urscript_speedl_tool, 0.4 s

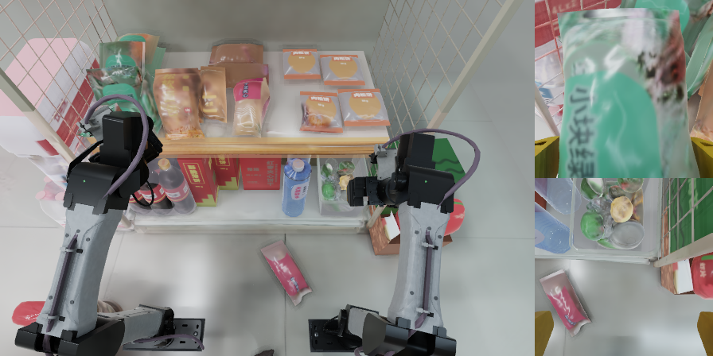R 256 625 370, -1 88 47, 100 0 2, 93. L -320 515 430, -45 50 74, 79 -16 59, 77. Camera 1048, -1 83 55, 100 1 0

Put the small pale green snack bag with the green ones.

speedl(in_tool([0.000, 0.000, 0.000, 0.00, 0.00, 0.00]), a=5) # right
rq_move(0) # right
speedl(in_tool([0.151, -0.008, 0.147, 0.06, 0.01, -0.02]), a=5) # left
rq_move(51) # left
